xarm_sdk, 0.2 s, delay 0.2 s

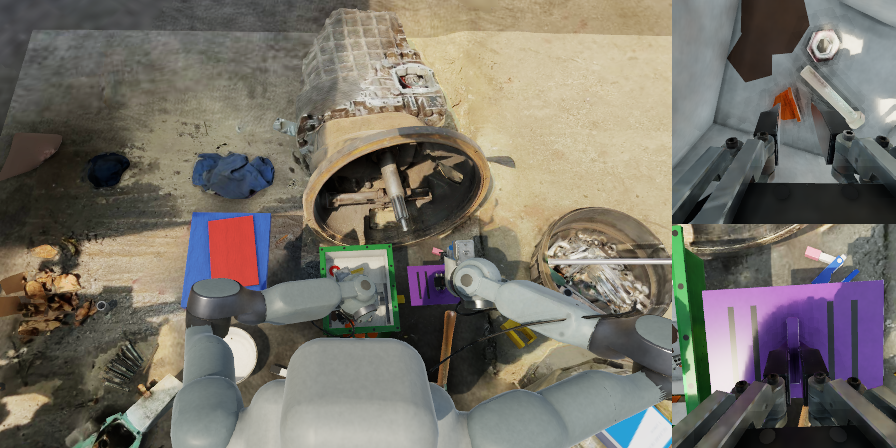R 399 -248 220, 26 5 -97, 7 -100 -4, 8. L 333 -10 42, 0 3 -100, 43 -90 -3, 26. Camera 7 17 1583, 38 1 -93, 2 -100 -1
right.set_servo_cartesian([398.7, -248.4, 219.9, -177.9, -15.0, 3.5])
right.set_gripper_position(67)
left.set_servo_cartesian([333.1, -10.1, 42.5, -178.4, -0.8, 25.4])
left.set_gripper_position(221)

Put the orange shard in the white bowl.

right.set_servo_cartesian([398.9, -248.3, 220.0, -177.8, -15.0, 3.6])
right.set_gripper_position(0)
left.set_servo_cartesian([331.1, -8.9, 40.4, -178.1, -0.9, 25.3])
left.set_gripper_position(216)
